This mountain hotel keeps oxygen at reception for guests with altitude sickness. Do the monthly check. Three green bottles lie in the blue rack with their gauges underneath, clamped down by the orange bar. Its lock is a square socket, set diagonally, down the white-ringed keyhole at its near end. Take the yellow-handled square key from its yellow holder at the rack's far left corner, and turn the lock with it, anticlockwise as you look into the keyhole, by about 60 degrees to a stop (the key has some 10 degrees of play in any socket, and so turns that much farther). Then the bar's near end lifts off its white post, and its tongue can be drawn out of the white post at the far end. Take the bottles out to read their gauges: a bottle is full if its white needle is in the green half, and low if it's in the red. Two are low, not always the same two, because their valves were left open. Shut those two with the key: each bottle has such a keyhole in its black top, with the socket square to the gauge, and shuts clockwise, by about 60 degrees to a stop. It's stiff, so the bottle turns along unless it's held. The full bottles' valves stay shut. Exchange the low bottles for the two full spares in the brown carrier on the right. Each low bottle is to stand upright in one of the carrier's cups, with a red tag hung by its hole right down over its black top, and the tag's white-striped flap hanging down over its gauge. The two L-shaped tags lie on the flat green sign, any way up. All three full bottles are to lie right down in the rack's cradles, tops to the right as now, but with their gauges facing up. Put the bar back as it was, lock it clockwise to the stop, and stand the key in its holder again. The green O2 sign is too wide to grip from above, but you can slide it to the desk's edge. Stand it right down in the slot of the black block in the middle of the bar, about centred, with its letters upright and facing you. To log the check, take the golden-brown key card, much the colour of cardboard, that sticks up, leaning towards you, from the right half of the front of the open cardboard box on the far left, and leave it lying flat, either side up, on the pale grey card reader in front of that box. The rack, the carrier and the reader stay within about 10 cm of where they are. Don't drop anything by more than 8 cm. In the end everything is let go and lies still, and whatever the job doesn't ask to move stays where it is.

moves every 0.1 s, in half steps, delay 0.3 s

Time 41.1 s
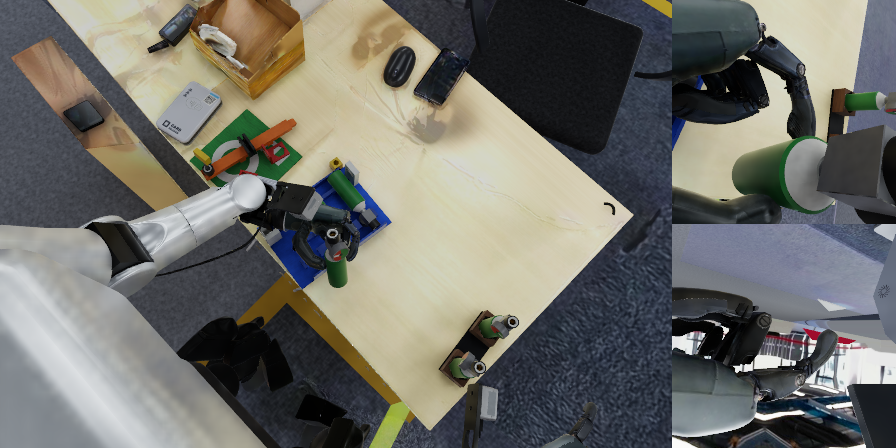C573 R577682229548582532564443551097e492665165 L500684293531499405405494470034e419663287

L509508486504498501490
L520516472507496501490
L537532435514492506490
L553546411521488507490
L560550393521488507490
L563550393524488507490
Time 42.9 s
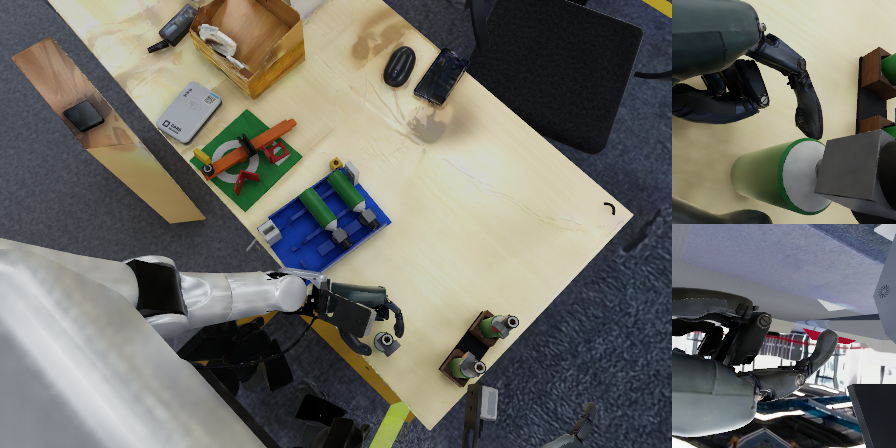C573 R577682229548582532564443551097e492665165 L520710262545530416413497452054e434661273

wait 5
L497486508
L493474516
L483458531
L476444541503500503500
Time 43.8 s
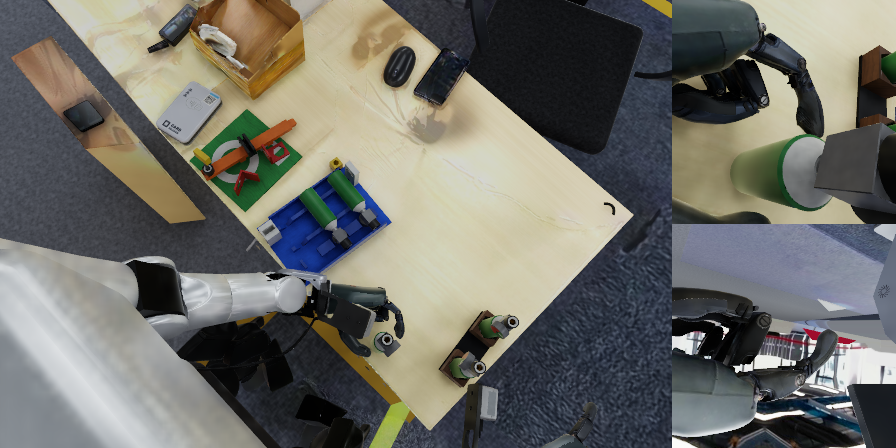C573 R577682229548582532564443551097e492665165 L520709262545530416412497452054e432662272

L471464556520500514500e432514525
L468490565535500524500e443508539
L463504568545502531500
L463508570549502536500
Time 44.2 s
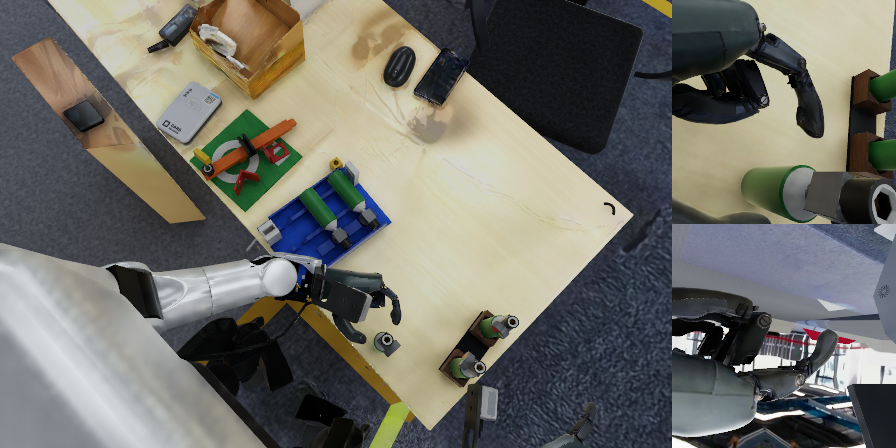C573 R577682229548582532564443551097e492665165 L516700271544536418413495451054e422664273

L466510570551502534500
L468508573549502533500
L468508573549502536500
L468508573549502536500
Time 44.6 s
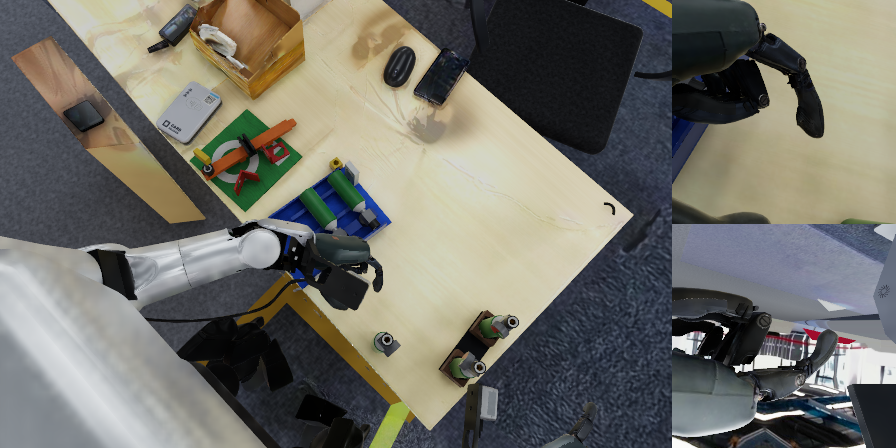C573 R577682229548582532564443551097e492665165 L509702285529571436414490450054e415665281

L470506572551502534496
L470506572551502534500
L471508571548502534500
L470508572548502534500
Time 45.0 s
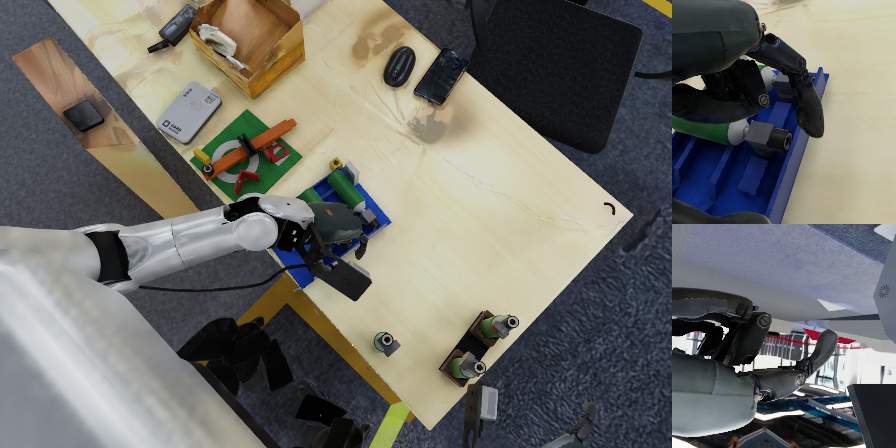C573 R577682229548582532564443551097e492665165 L501705300505594467417486446054e414663288

L471508571548502534500e521496507
L473510566546502533500e523498497
L483506539528502523500
L490504527517500514500
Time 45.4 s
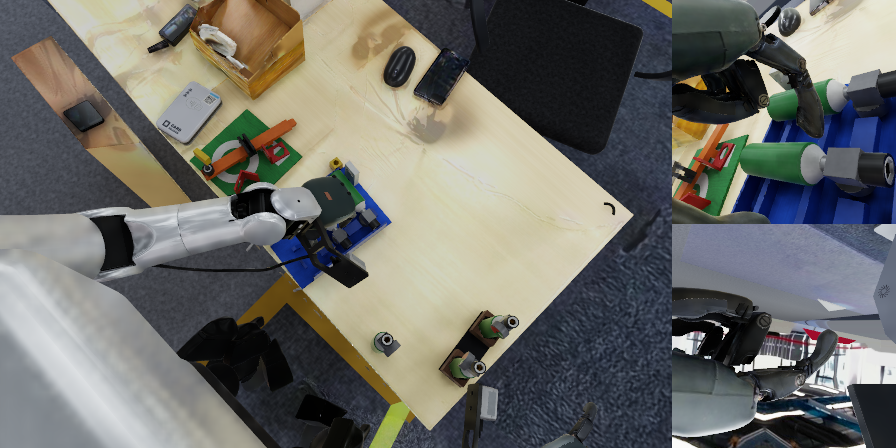C573 R577682229548582532564443551097e492665165 L494707315479598503420485442054e416662293

L497500514510500507500
L499500504e503502492
Le500504489
hold
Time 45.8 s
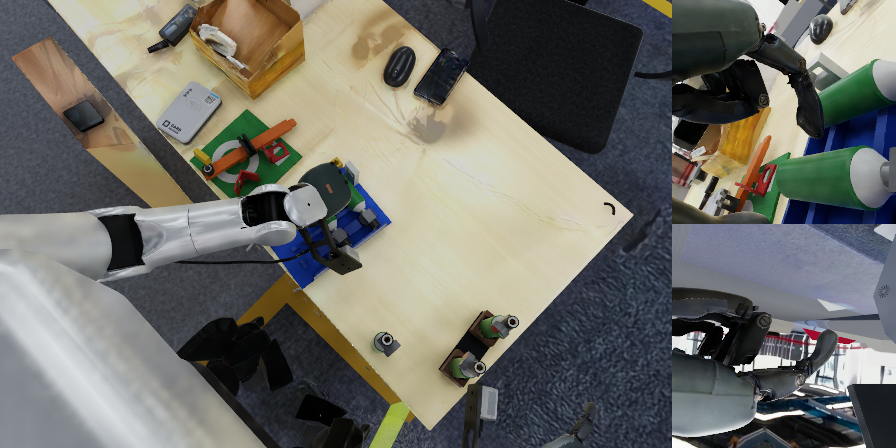C573 R577682229548582532564443551097e492665165 L492709321468593517422484440054e419661293

hold
hold
hold
hold
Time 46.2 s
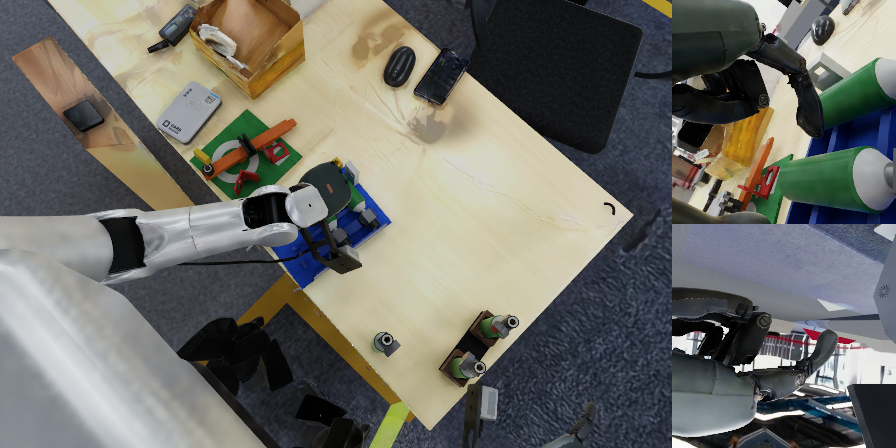C573 R577682229548582532564443551097e492665165 L492709321467593518422484440054e420662292

L506508506504500496500
L511516509509500492500
L508534506509502492500
L508546503507502493500
L501542499
L500532497
L500516497500500500460
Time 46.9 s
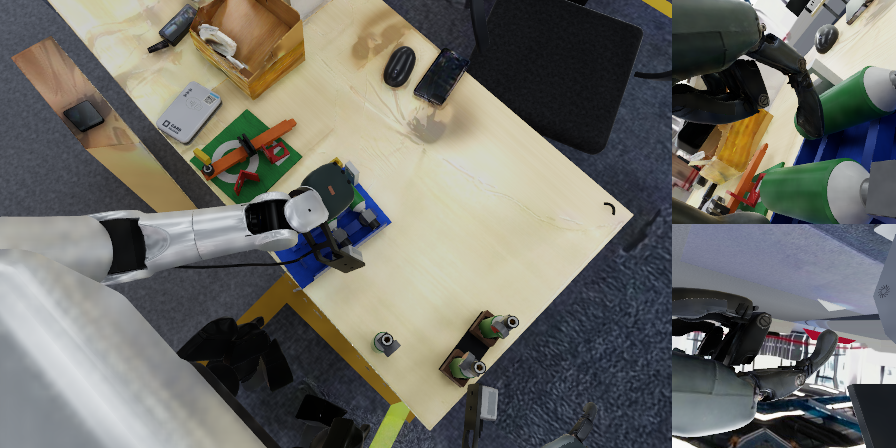C573 R577682229548582532564443551097e492665165 L494714323474593524421493439054e420662291

L501504499500500500460
L501500499500500500473
L501500499500500500473
L501500499500500500472
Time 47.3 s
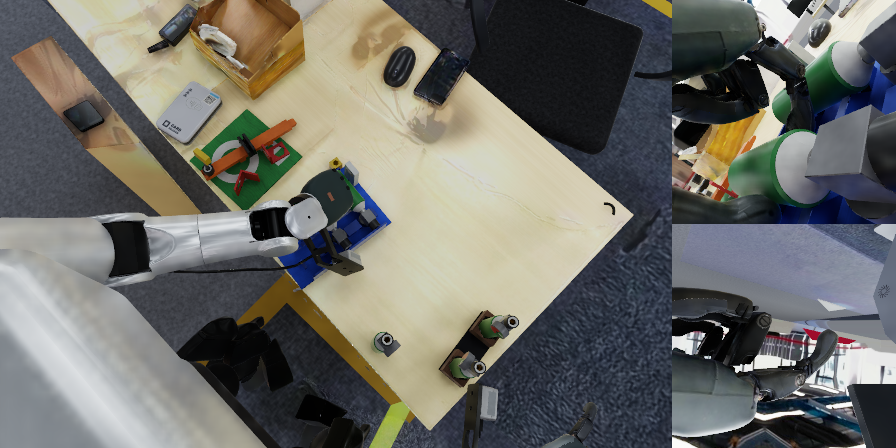C573 R577682229548582532564443551097e492665165 L494718323474593524421493439033e420662291

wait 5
L500484500
L500468500
L501448501497500497490
L500438500494500494490
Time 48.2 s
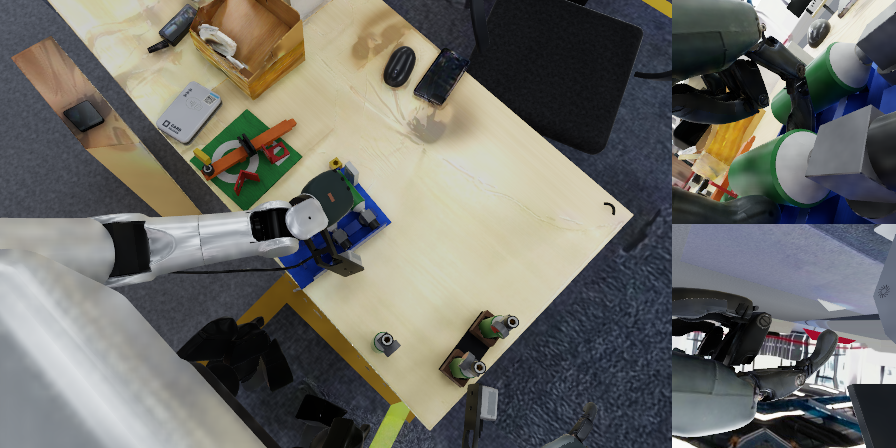C573 R577682229548582532564443551097e492665165 L494717322473593524421493439033e420662291

L504448490477502486490
L507462479459502478490
L507468476451502476490
L510470476448504473490
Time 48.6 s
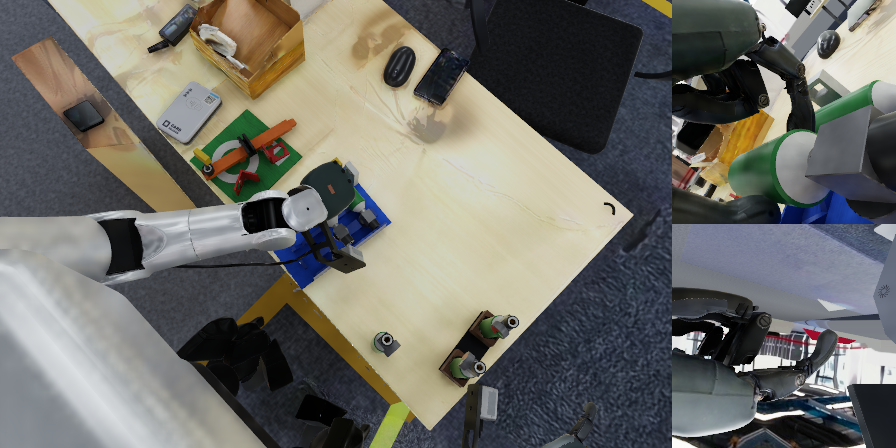C573 R577682229548582532564443551097e492665165 L495707321478596516420492441033e418662292

L509472475446504471490
L507472476446502471490e494504491
L509472475448502473490e500502492
L510472470445504473490
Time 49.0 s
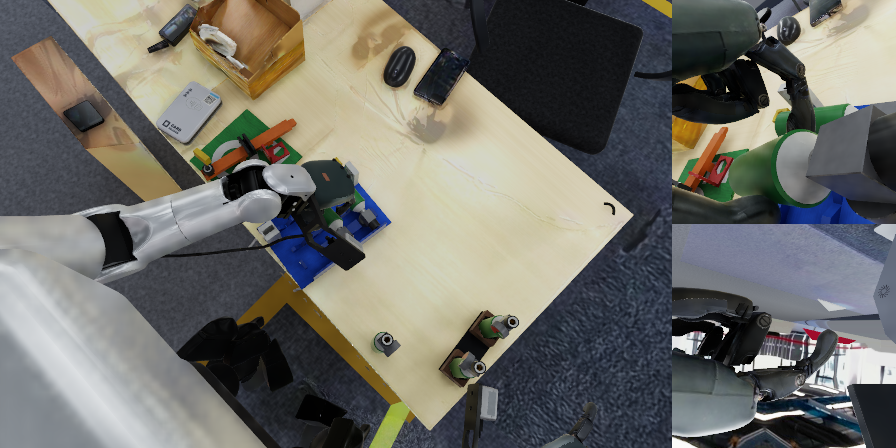C573 R577682229548582532564443551097e492665165 L497700315497598478416486448033e415662292

L510474473445504473490
L511474475445502473490
L512472472445504473490
L512472472445504473490
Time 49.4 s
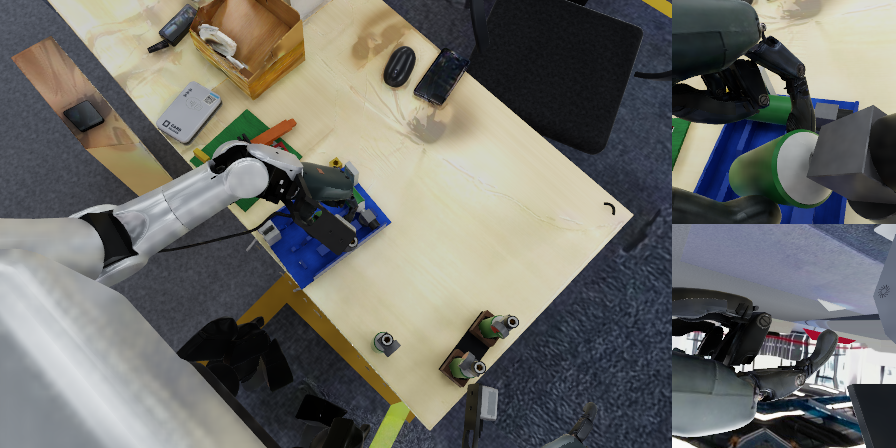C573 R577682229548582532564443551097e492665165 L499695308514580441411484457033e415662292

L513472473445504473490
L513472473446504471490
L513472473448502473490
L511474475449502474490
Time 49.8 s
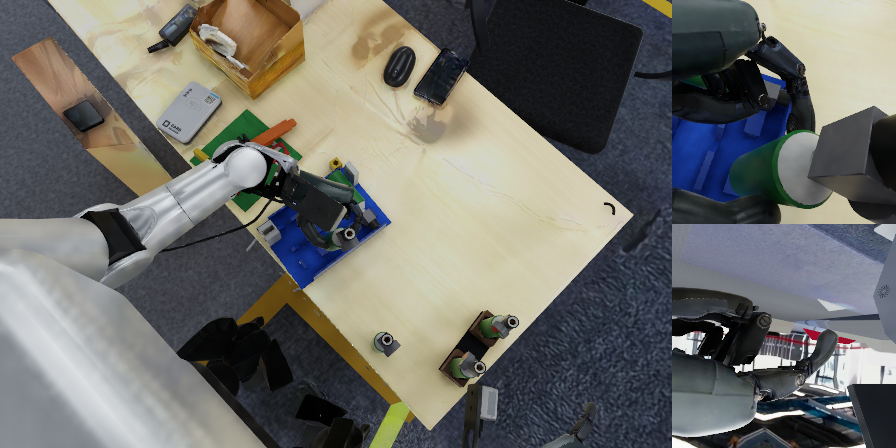C573 R577682229548582532564443551097e492665165 L502689302525546414407486466033e418662292

L510480482465502481490
L506486489477502489490
L503490494489502494490
L501496499
